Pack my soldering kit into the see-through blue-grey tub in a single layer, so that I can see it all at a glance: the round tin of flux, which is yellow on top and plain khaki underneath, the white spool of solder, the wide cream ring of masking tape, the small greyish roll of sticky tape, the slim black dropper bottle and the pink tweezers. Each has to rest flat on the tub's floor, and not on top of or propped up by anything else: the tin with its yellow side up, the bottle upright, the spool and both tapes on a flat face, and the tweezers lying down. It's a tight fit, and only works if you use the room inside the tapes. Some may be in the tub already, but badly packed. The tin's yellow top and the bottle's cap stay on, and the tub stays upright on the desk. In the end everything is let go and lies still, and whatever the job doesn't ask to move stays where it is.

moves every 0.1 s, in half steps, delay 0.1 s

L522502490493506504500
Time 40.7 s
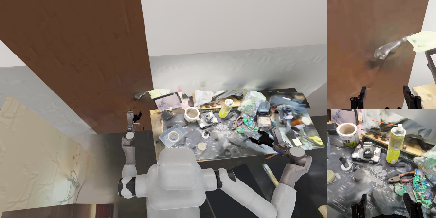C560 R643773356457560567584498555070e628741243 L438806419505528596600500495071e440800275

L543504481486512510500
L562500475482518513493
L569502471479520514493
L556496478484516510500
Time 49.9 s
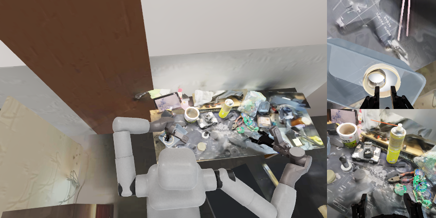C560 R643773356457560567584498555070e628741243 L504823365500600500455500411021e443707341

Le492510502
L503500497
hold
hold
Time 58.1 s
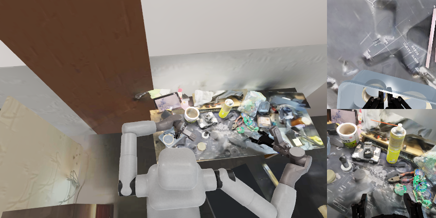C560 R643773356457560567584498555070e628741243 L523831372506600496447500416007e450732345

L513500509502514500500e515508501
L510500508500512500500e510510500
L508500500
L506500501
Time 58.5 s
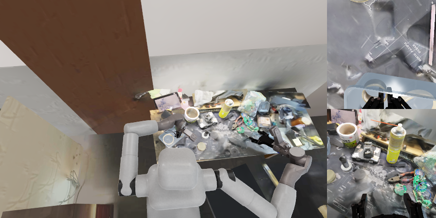C560 R643773356457560567584498555070e628741243 L525831373505600495439500420007e452733345

hold
hold
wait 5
L502506500
L504510499
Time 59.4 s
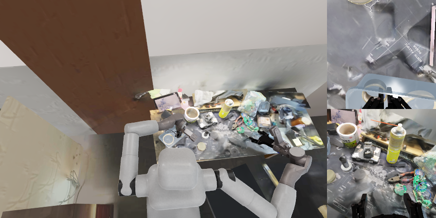C560 R643773356457560567584498555070e628741243 L526831374506600495439500421007e453733345

L504510499
L502512500
L500514500
L498510500502500501514
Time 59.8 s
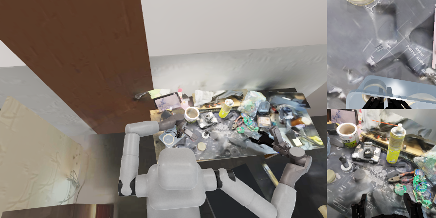C560 R643773356457560567584498555070e628741243 L527833373506600495439500421007e454734345

L498504500502500501507
hold
hold
hold
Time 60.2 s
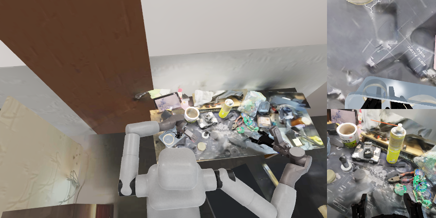C560 R643773356457560567584498555070e628741243 L527833373505600496439500421014e454734345

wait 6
L500478500
L500454500
L500428502
L500414502
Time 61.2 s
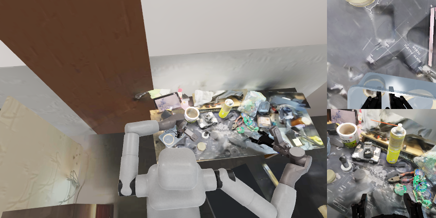C560 R643773356457560567584498555070e628741243 L526828373505600496439500421014e453731345

L499422478502496500506
L494438452502492501506
L492468432501492504517
L492488428503492503514
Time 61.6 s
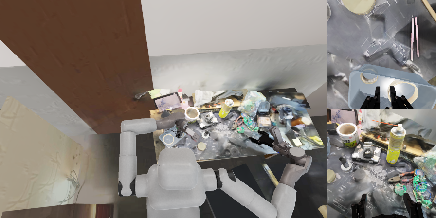C560 R643773356457560567584498555070e628741243 L525815367503600497443500418021e449723345

L493500430502494501509
L493510438500496502500
L493520448500494502500e498508500
L497524453
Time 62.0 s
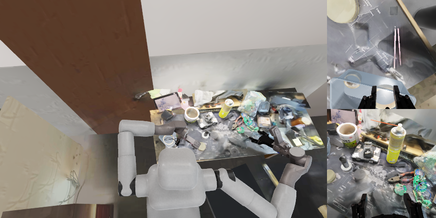C560 R643773356457560567584498555070e628741243 L524815354501600500447500415032e446723345

L496516474
L497516480498498500500
L497520486
L498522482
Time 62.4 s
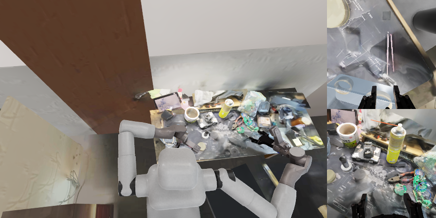C560 R643773356457560567584498555070e628741243 L523819349501600500449501414032e446725345

L497518486500498502500
L498514490
L500514490
L500514490
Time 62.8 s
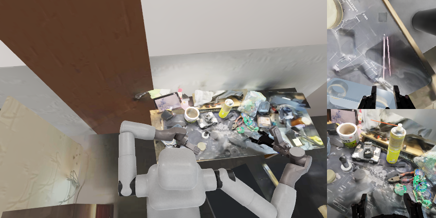C560 R643773356457560567584498555070e628741243 L523822347500600501450501414032e446728345

L499514488
L500512490
L501508494
hold
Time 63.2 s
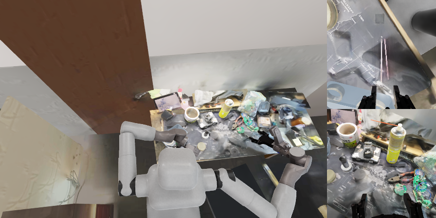C560 R643773356457560567584498555070e628741243 L522824346500600501450500414032e446729345

hold
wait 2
L500516500500496500500
L499530502
L498526499
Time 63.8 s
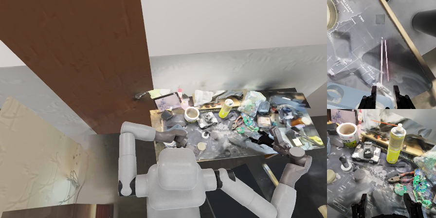C560 R643773356457560567584498555070e628741243 L523826346500600501451501413032e447731345

L500522498
L502520500
L500520500
L500512500
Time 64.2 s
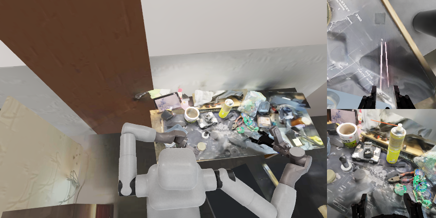C560 R643773356457560567584498555070e628741243 L522831346500600501451501413032e447734345

L500510500
L502512500
L500512500
L500512500
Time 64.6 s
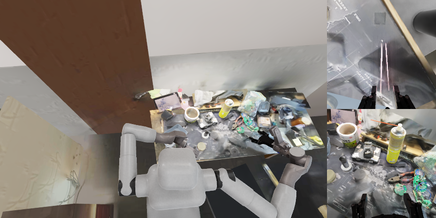C560 R643773356457560567584498555070e628741243 L522833346500600501451500413032e447736345

L500512502
L502508500
hold
hold
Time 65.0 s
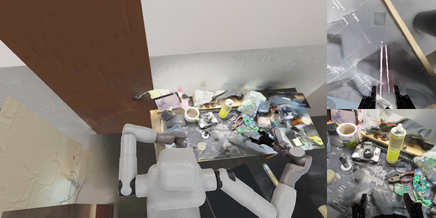C560 R643773356457560567584498555070e628741243 L522835345500600500451500413032e448737344

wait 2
L500504502498498500494
L500506502498498500494
L498506500500500500488
L497504497500500500488
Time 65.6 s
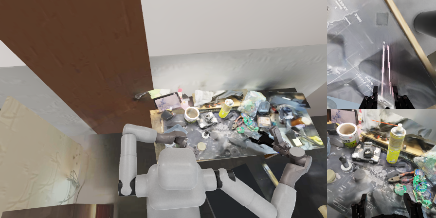C560 R643773356457560567584498555070e628741243 L523835346500600501452501413024e448737344

L497504495498500500488
L497502495498500500490
L497502495498500500494
L497502495499500502494
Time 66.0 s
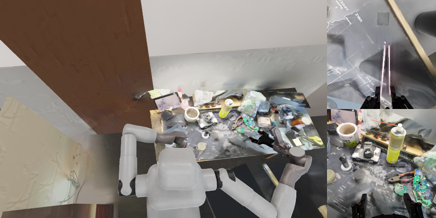C560 R643773356457560567584498555070e628741243 L523835346500600501452501413018e448737344

L497502495499500502494
L497502495498500500504
L497502495
L497502495
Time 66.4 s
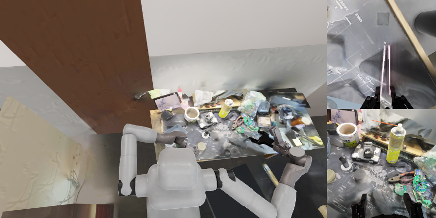C560 R643773356457560567584498555070e628741243 L523835346500600501452501413018e448737344

L497502495
L497502495
L497502495
L497502497
L497502497
L497502497
L497502497
L497502497
L497502497
L497480497
L497458497
L502444510502504500500
L503446514503510497500
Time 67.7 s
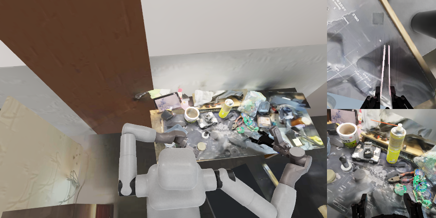C560 R643773356457560567584498555070e628741243 L522829345499600499451499413018e447733345

L504450517502522493500
L503454520504532491500
L498454527506534490500
L496456526504534493500
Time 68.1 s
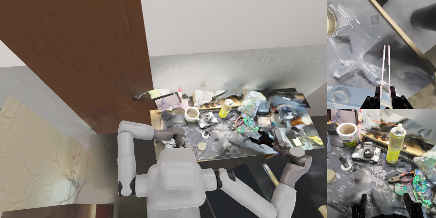C560 R643773356457560567584498555070e628741243 L523822347505600500437503423018e444725344

L497464530504532493500
L497470530502532493500
L497480528502532493500
L498486527504530493500
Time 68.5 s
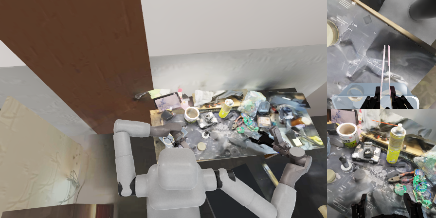C560 R643773356457560567584498555070e628741243 L523815352510599499420507441018e440719343

L497492521504532493500
L497492521502534491500
L497492523502534491500
L498494525504532491500
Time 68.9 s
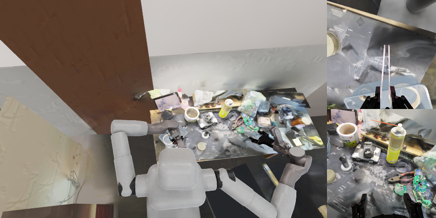C560 R643773356457560567584498555070e628741243 L522814355516599496407514466018e436718342

L500496525504532491500
L498498525502534491500
L498500525502534491500
L498500525504534491500
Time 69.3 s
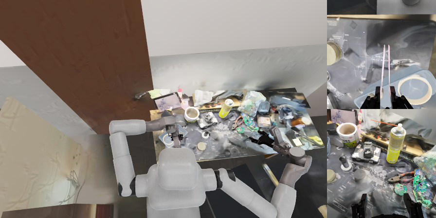C560 R643773356457560567584498555070e628741243 L522814359521598493403520488018e435718342

L499500523502534491500
L499500523502532491500
L500500525502532491500
L501500522502534491500
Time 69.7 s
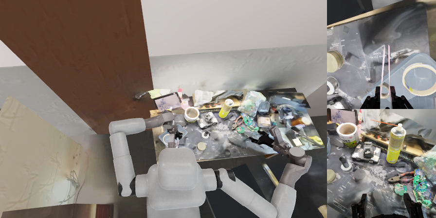C560 R643773356457560567584498555070e628741243 L521814363525596488405527517018e435721342

L502500524502534491500e507528504
L503498522502534491500e507532504
L506498515501518494500
L507496513501516494500
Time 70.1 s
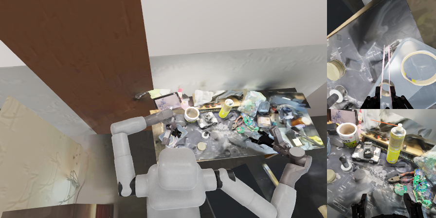C560 R643773356457560567584498555070e628741243 L521815366526595484412531536018e436725343

L505496513502524493500
L506498515502520493500
L505498513501520494500
L503496514500524492500
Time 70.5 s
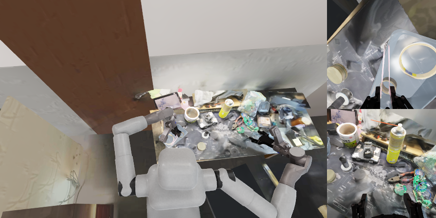C560 R643773356457560567584498555070e628741243 L521815369527594481420533549018e438729343

L507496513500520492500
L508496506499508496500e517480504
L499496506
L499496506
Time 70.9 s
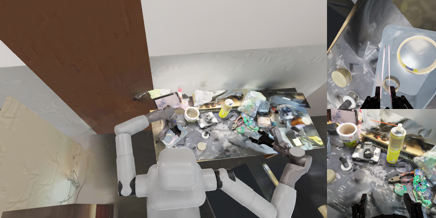C560 R643773356457560567584498555070e628741243 L521815370527593477427536558018e440730344

L501496506
L501496506
L503496503
L502496501
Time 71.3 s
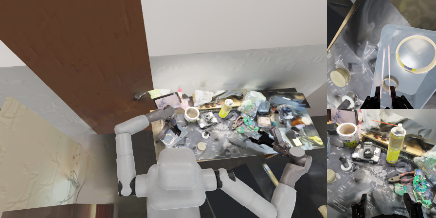C560 R643773356457560567584498555070e628741243 L521815370527593477427536558018e441730344

L503498503
L501498504
L503496503
L502496501
L502496501
L501498504
L501498504
L502496501
L502496501
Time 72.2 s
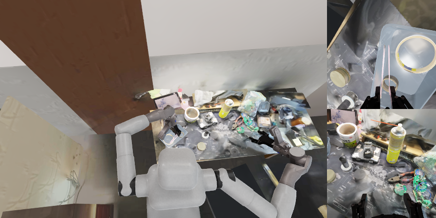C560 R643773356457560567584498555070e628741243 L521815370527593477427536558018e441730344

L501496504
L501498504
L501498504
L500496502
L502496501
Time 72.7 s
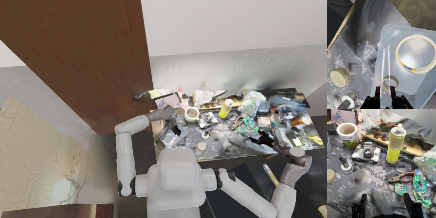C560 R643773356457560567584498555070e628741243 L521815370527593477427536558018e441731344

L504520499
L505542497
L508550492500498498500
L509540494e508506500
L505526497e511488501
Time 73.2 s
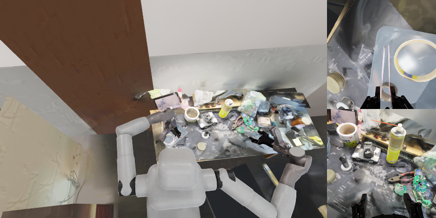C560 R643773356457560567584498555070e628741243 L522823369528593477426536557018e441734344

L497522503
L499520506
L503514503
L502512501e509490502
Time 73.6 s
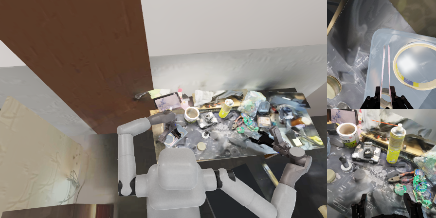C560 R643773356457560567584498555070e628741243 L522827369528593478426536557018e443734344

L503512503e511484501
L499514504
L499510504
L501510504
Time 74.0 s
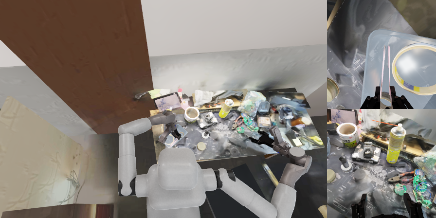C560 R643773356457560567584498555070e628741243 L522831369528593477426536557018e445734344

L503510503
L503506503502500500514e507490502
L501502504502500500506e506486501
L499498504
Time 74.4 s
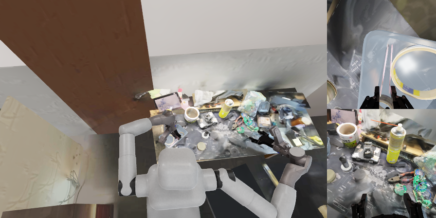C560 R643773356457560567584498555070e628741243 L522832369528593478426536557026e446734345

hold
L504496501
L502496501
L502496501
L501496504
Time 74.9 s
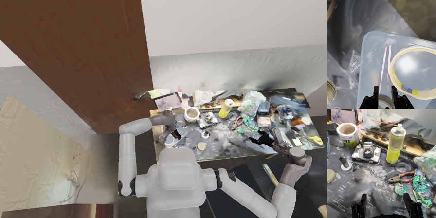C560 R643773356457560567584498555070e628741243 L522832369528593478426536557024e446733345

L501496504
L501496504
L501496504
L501496504
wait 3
L495482505
L490462509
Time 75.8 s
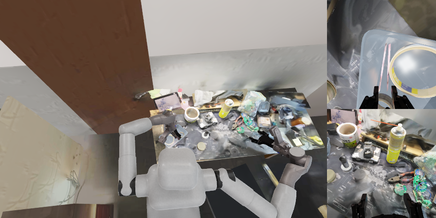C560 R643773356457560567584498555070e628741243 L522831369528594478426535558024e445731345

L490446509
L492442508
L497442505
L499444502e501446496
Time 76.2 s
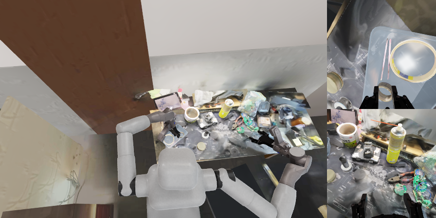C560 R643773356457560567584498555070e628741243 L520820371528593478426536557024e443725344

L500456500e505452497
L497472503
L498488500
L498496499
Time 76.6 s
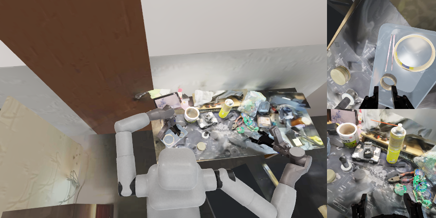C560 R643773356457560567584498555070e628741243 L520814371529593478426536557024e443719344

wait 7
R498502500e500502500
R491506504500498502500e500506502
R482514509499496504500e501512506
R470520513499494506500e502516510
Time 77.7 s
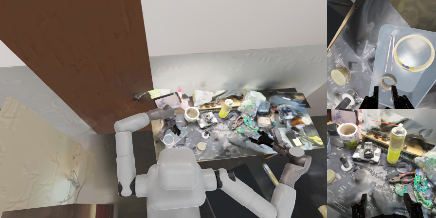C560 R642774356456560567583499555070e628742243 L520813371528593478426535558024e443718344

R459524516498492507500e503522514
R449528521498490509500e502528518
R438530525499488511500e504532524
R429534528499486511500e505534528
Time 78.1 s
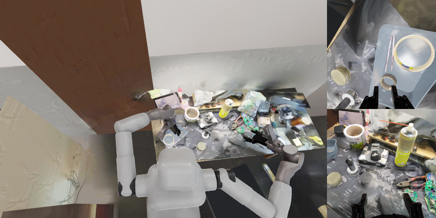C560 R634780359450558564580504560070e629747246 L520813371528593478426535558024e443718344

R417532533499484511500e506536532
R410530535499480511500e505538538
R401526535499478511500e507538544
R393520533498476509500e505536546
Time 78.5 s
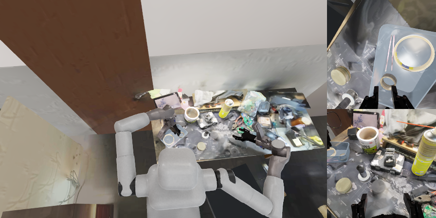C560 R618787365438555556572511569070e630754253 L520813371528593478426535558024e443718344

R386516532499474506500e504534550
R382512529499472506500e504532557
R379508526499470504500e505528561
R377504520500470500500e503524563
